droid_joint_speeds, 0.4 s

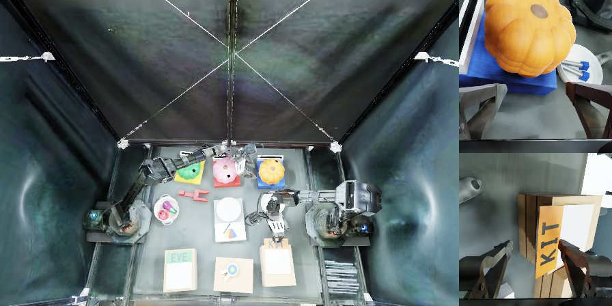R joints -14 -1 43 41 67 -41, -73 -208 90, -63 -3 -78, -78 -6 63, 62. L joints 34 40 -20 -57 45 57, 239 -123 99, -22 -76 -61, -94 0 35, 65. Camera -227 4 1244, 44 0 -90, 1 -100 1

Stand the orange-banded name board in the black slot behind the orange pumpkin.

[-0.40, 0.69, 0.01, 0.57, 0.66, -0.85, 0.45, 0.00, 0.00, 0.00, 0.00, 0.00, 0.00, 0.00]
